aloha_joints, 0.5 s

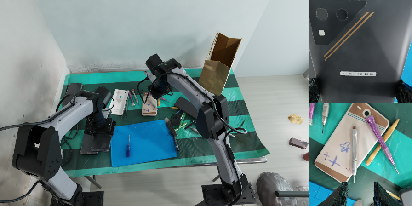R joints 31 135 131 -71 0 0, 441 -40 110, 22 13 -97, 52 -86 0, 30. L joints -20 98 70 -67 1 -14, 265 215 71, -8 2 -100, -11 -99 -1, 79. Camera -109 5 864, 56 -3 -83, -6 -100 0
[-0.343, 1.709, 1.224, -1.162, 0.011, -0.237, 0.84, 0.545, 2.352, 2.279, -1.233, 0.003, -0.001, 0.32]

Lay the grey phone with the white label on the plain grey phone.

[-0.131, 1.639, 1.161, -1.113, 0.004, -0.080, 0.67, 0.570, 2.503, 2.450, -1.254, 0.018, 0.022, 0.32]
